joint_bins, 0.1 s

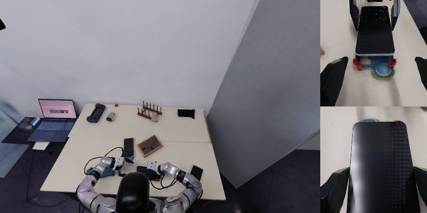R joints -50 -50 56 -13 41 30 33, 248 -16 41, 7 73 -67, 99 -13 -3, 75. L joints -47 64 -56 22 -50 -18 -74, 256 102 82, -11 -90 -43, -99 12 1, 82. Camera -101 -68 1036, 70 -3 -71, -2 -100 2

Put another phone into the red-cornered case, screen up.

128 128 128 128 128 127 128 185 128 128 128 128 128 128 128 255
